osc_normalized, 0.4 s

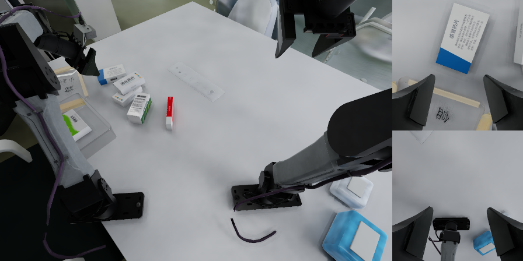R 271 -273 319, 46 -1 -89, -2 -100 0, 87. L 530 373 89, 50 -43 -75, -74 -67 -11, 78. Camera -83 -2 552, 52 -6 -85, -7 -100 3

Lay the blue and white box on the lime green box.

[0.000, 0.000, 0.000, 0.000, 0.000, 0.000, -1.00, 0.071, -0.002, -0.063, 0.010, -0.029, -0.100, -0.78]
